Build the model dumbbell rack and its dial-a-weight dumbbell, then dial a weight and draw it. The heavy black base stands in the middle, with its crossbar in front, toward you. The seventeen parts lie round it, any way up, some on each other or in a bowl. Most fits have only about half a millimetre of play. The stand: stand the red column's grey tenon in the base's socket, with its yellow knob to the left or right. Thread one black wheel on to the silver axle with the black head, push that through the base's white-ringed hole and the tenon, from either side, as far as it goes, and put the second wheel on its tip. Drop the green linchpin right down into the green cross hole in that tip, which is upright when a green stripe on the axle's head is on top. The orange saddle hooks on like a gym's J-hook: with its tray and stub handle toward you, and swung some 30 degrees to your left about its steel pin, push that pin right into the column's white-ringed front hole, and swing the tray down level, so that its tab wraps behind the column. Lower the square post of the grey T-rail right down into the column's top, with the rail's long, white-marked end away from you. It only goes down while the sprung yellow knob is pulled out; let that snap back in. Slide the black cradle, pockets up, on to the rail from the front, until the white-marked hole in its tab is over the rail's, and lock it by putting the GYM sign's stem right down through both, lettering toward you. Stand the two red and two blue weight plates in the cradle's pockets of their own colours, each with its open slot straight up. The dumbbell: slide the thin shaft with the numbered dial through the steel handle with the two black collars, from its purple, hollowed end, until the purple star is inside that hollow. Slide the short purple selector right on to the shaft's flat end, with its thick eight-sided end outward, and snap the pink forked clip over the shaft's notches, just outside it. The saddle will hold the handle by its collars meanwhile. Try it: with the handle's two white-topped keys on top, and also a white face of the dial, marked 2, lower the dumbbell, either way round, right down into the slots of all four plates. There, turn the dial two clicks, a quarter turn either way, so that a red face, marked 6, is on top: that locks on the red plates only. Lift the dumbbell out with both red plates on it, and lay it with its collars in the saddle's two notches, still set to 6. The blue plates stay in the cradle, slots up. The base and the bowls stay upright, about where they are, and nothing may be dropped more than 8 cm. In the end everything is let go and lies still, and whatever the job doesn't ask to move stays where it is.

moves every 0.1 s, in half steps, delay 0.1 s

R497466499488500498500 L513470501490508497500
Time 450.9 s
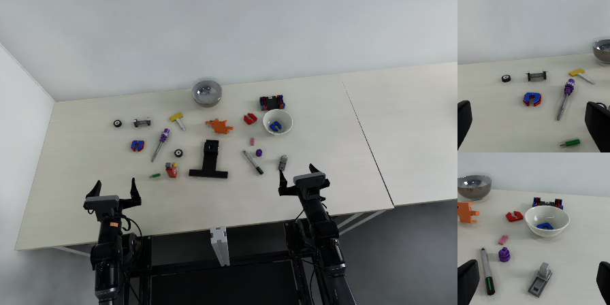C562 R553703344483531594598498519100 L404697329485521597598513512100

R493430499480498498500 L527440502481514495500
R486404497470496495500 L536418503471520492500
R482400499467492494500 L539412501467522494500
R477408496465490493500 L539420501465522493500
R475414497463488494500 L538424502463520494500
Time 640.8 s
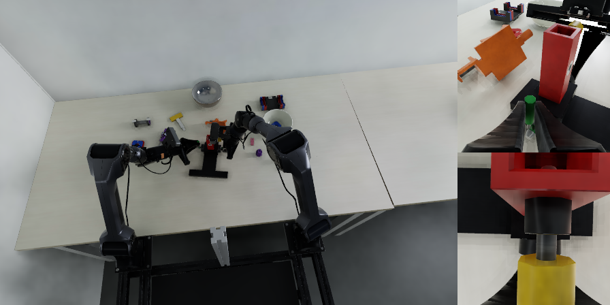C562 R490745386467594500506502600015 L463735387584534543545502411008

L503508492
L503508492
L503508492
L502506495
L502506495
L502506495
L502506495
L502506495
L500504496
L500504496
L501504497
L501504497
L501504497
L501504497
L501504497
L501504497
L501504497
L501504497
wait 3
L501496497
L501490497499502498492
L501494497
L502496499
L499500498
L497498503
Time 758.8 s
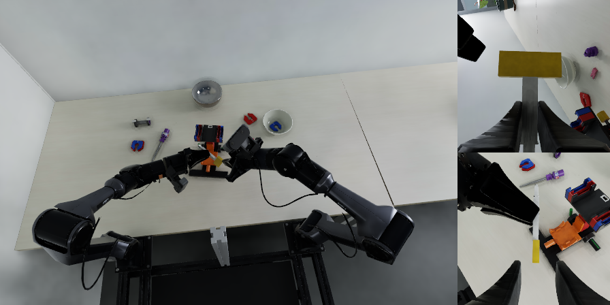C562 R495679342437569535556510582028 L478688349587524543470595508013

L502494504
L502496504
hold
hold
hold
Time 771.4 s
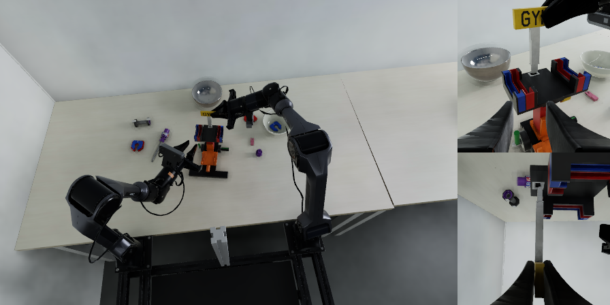C562 R481697395413549505495500400007 L462708370544523587589505454028

R499508503
R499506503
R499506503
R500506504
R499506503
R499506503
R501504502
R501504502
R501504502
R501504502
hold
R502502504
R504502505
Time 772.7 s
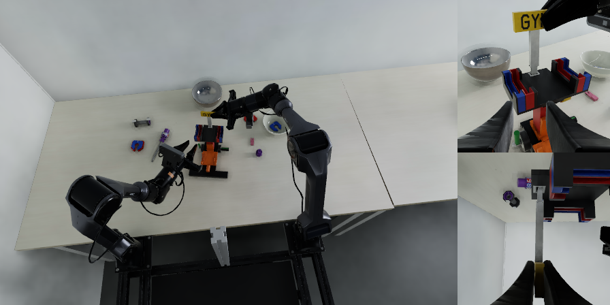C562 R481698395413549505494499400007 L462708370544523587589505454028

R503496503
R502494504
R502494504
R502496504
R502496504
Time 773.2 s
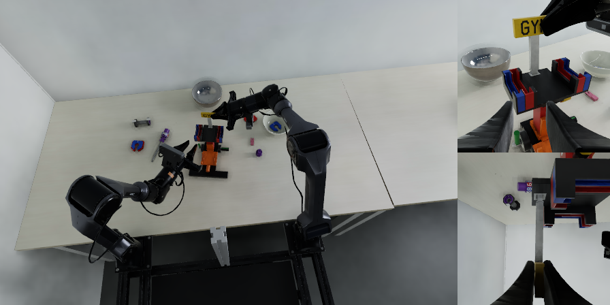C562 R481699395413550505494499400007 L462708370544523587589505454028

R502500504
R502504506
R502506506501502502494
R502508506
R502508506499502503494
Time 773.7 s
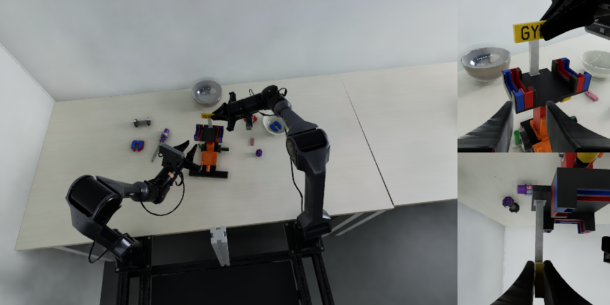C562 R481701396413550504494499400007 L462708370544523587589505454028

R504506505
R503504503
R503504501
R503504501
R503504501
R503504501
R503504501
R503504501
R503504501
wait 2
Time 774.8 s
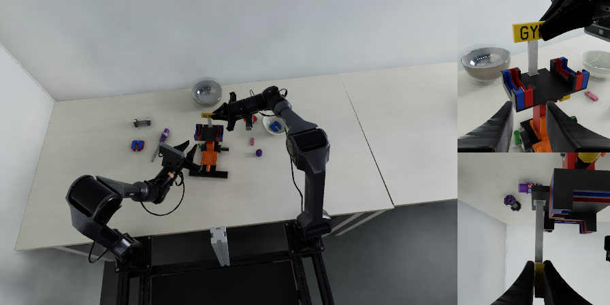C562 R481701396413548505494499400007 L462708370544523587589505454028

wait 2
R500500500 L470496495495496504500
R499500498 L440492490489490509500
R497498499 L420490485483486511500
R497498499502500499514 L415506483476484516536
R497498499502500499509 L415520483469484519536
R497498499500500500506 L437522485474490515522
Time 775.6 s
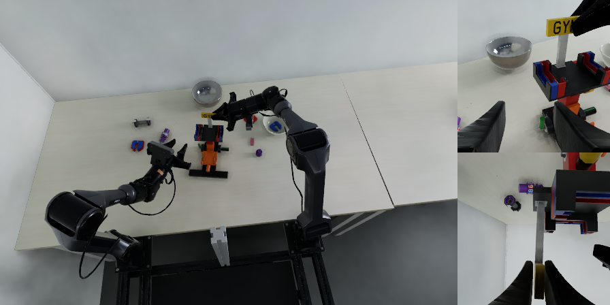C562 R481702396413549505493499400012 L449706370534533588592506462051

R497492497 L440528490471490514500
R497486497 L439526499469488515500
R509470496 L435530505464486517500
R524456496 L434534508461486516500
R534444494 L435534511459488515500
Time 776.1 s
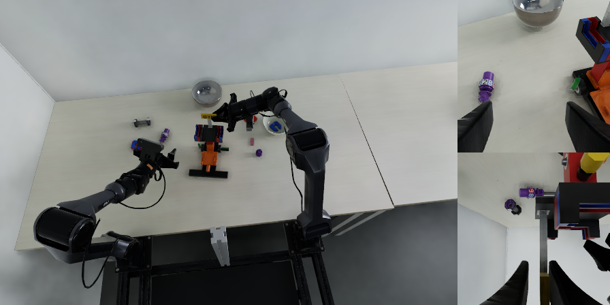C562 R482703397413549505493498400016 L435713369521557580595508470064

R538436493 L434534514458486513500
R523448493 L434538518454488510500
R510464494 L433538521454488508500
R500474496 L433536527453490506500
R498480496 L433536532454488504500
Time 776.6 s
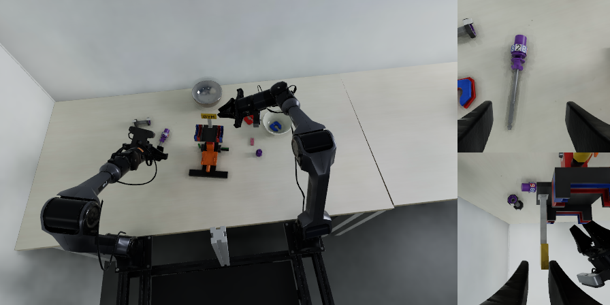C562 R488697396413549505493498400016 L421719374509579561597507477064

R498480496 L454526519467492505500
R498480496 L453526522469492504500
R498482496 L447528528468492502500
R499486498 L449524529470492501500
R499494498 L445528529472492501500
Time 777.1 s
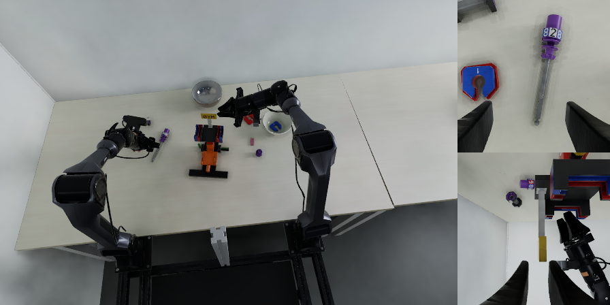C562 R487694396413549505494498400016 L409725382503592539599503485064

L447530528474494500500
L449528528474496500500
L465520514483498501500
L472516511486498502500
L474516511487500501500
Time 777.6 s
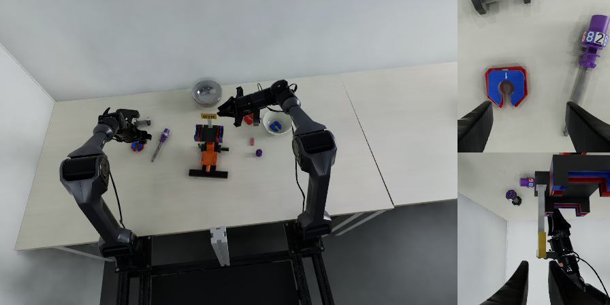C562 R487694396413548505494499400016 L400730388503596527599500489064

L475516512489500500500
L477514507489500500500
L480510504492500501500
L484508504492500501500
L486508503494500500500
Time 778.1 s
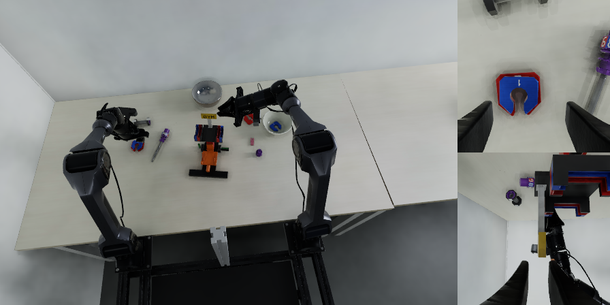C562 R487694396413548505494499400016 L397733391503598522599499490064

L486508503494500500500
L484508502494500500500
L489504500494500500500
L493502499
L496500495
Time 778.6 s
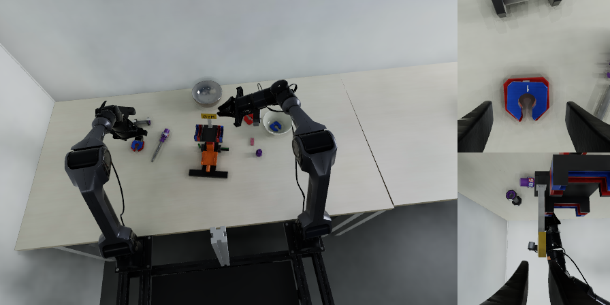C562 R487694396413548505494499400016 L394735393503598519600499491064

L498500494
L498498494
L498498494
L498498496
hold
hold
